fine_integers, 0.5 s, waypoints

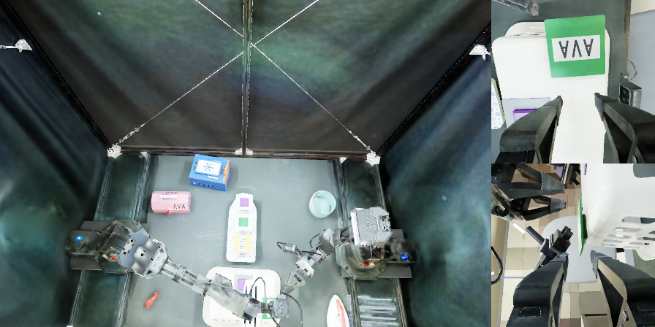R -160 -154 128, -70 71 0, 0 0 -100, 21. L -208 -48 154, 0 -24 -97, -100 2 0, 34. Camera -220 6 1255, 43 -1 -90, 2 -100 2
-16036,-15408,12835,-14831,-6034,6101,2104,-20790,-4829,15412,20724,-21160,2496,3369

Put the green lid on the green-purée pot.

-17811,-13378,12500,-14684,-6166,6144,2200,-20789,-4829,15412,20719,-21180,2496,3440
